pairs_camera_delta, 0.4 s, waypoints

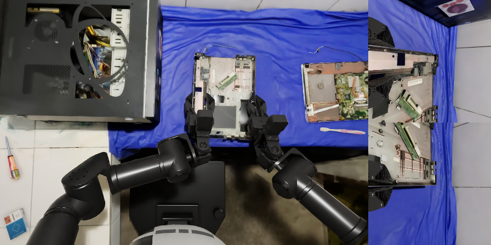R 273 -97 815, 2 -82 57, 100 4 2, 5. L 60 -107 809, 3 -82 57, 100 4 2, 50. Camera 843, 3 -8 -100

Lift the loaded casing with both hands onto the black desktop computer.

R: position x=-34 y=-22 z=-152 rotation rx=+0.5 ry=-0.1 rz=-0.4 grip=-5 | L: position x=-34 y=-21 z=-151 rotation rx=+0.1 ry=-0.1 rz=-0.2 grip=-41
